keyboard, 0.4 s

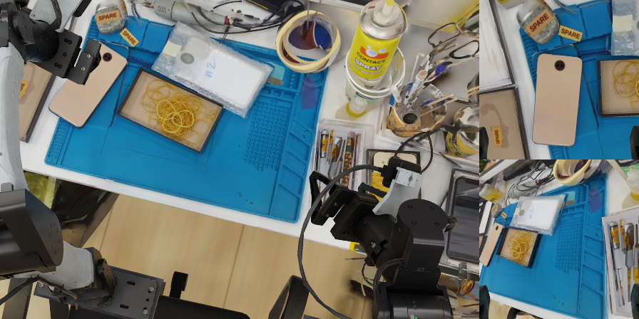R 150 865 148, -36 56 74, 80 59 -6, 98. L -271 879 372, 15 93 32, 89 1 -45, 98. Camera 1053, 0 98 21, 100 0 0

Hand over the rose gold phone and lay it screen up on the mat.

R> a51 w32 i4 q5 j20 L> a4 f53 w5 k1 e2 j1
